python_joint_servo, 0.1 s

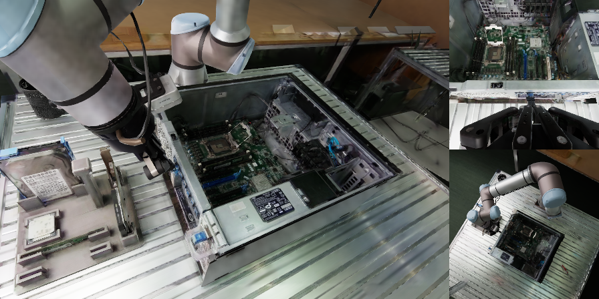R joints 41 -78 102 -97 -74 39, 456 -208 158, 0 42 -91, 100 0 0, 0. Camera 721 -275 515, -55 39 -73, 43 89 16
arm.servo_j([0.718, -1.368, 1.784, -1.686, -1.300, 0.675])
arm.gripper.move(0.000)

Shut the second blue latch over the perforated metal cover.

arm.servo_j([0.720, -1.359, 1.807, -1.717, -1.297, 0.677])
